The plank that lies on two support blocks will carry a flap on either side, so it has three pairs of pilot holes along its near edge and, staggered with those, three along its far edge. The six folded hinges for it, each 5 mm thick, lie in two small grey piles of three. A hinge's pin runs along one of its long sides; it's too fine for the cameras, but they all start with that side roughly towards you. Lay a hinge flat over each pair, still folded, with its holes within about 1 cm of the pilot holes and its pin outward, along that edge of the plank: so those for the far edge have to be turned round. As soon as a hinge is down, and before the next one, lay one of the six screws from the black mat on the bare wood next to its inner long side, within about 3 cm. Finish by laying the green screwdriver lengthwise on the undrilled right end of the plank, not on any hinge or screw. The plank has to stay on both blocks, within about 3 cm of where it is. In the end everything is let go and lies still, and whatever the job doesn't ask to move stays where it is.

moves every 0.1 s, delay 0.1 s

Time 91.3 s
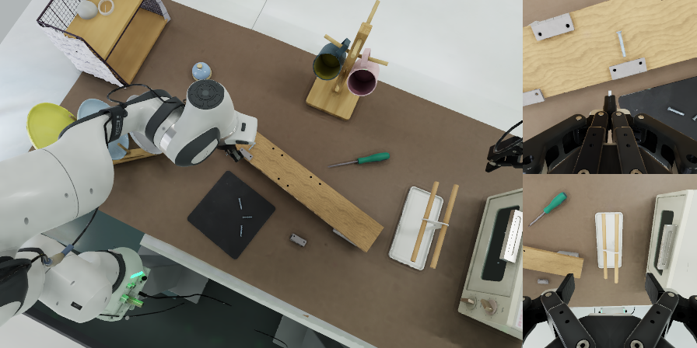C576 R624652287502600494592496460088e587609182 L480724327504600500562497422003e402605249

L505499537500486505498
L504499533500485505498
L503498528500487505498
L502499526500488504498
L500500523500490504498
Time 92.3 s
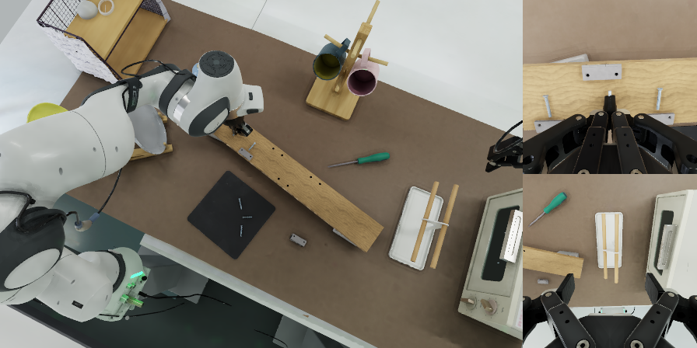C576 R624652287502600494592496460088e587609182 L483728341504600498577496436003e408609262

L496501508502497504498
L497502508502497504498
L497502508502497504498
L498501508503498503498
L498499509503498503498
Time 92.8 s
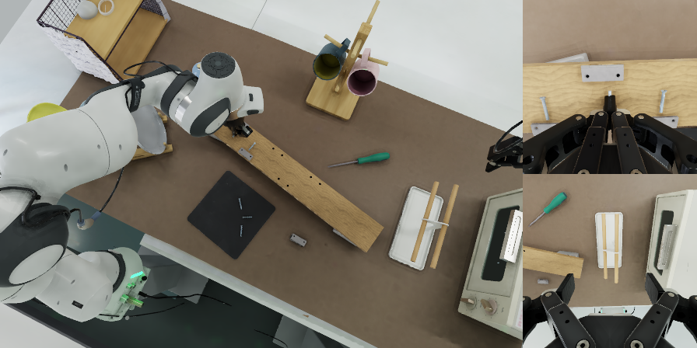C576 R624652287502600494592496460088e587609182 L482730341503600497577496436003e409610263

L498498509503498503498
L498497508503498503498
L498497508503498503498
L497497508503498503498
L499497506502498503498
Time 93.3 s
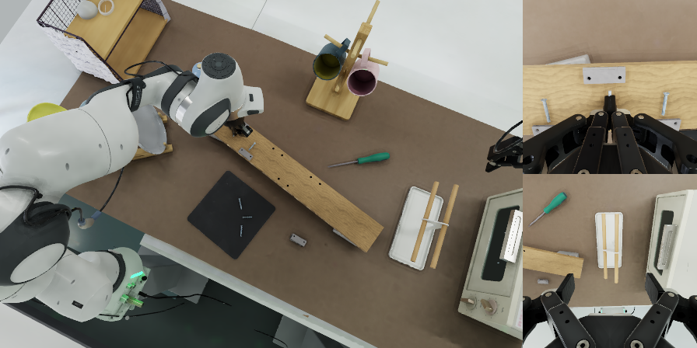C576 R624652287502600494592496460088e587609182 L482730342502600499577498437003e409610263

L500497504
L502498501
hold
L500500498
L499500498
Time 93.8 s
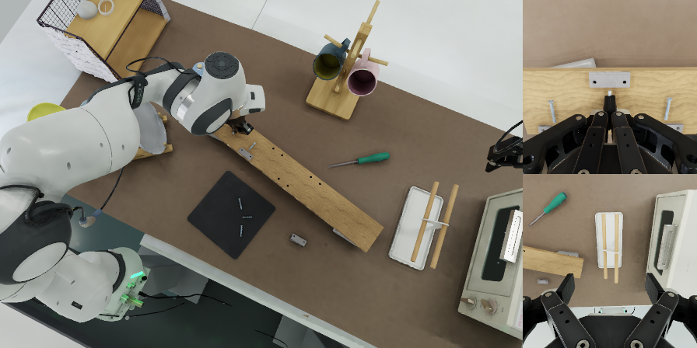C576 R624652287502600494592496460088e587609182 L482730343500600500578500438003e410610263

L498499499
hold
hold
hold
hold
